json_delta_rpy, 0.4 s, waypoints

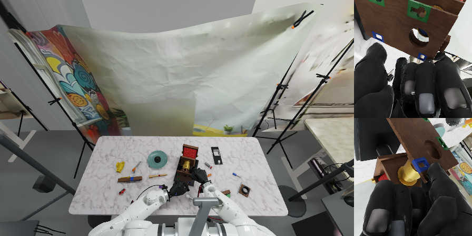R 406 -35 215, 26 93 -27, -96 27 0, 4, tips 29 -147 200, 33 -142 181, 12 -122 113, 25 -126 115, 25 -115 98. L 348 18 157, 54 -26 -80, 26 -86 45, 30, tips -16 147 191, -5 177 195, -9 130 109, -4 127 98, 8 126 85. Camera -88 66 1320, 69 -1 -73, -1 -100 1

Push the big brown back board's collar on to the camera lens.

{"right": {"position": {"x": 4.1, "y": -1.4, "z": 0.0}, "grip": 0.00, "thumb": {"thumb_x": -0.5, "thumb_y": -0.6, "thumb_z": -0.1}, "index": {"index_x": 0.0, "index_y": -0.1, "index_z": 0.1}, "little": {"little_x": 0.0, "little_y": 0.0, "little_z": -0.1}}, "left": {"position": {"x": 0.2, "y": -0.2, "z": 0.2}, "rotation": {"roll": 0.0, "pitch": -0.1, "yaw": 0.0}, "grip": 0.32, "thumb": {"thumb_x": 0.0, "thumb_y": -0.3, "thumb_z": 0.1}, "index": {"index_x": -0.1, "index_y": 0.2, "index_z": 0.1}}}
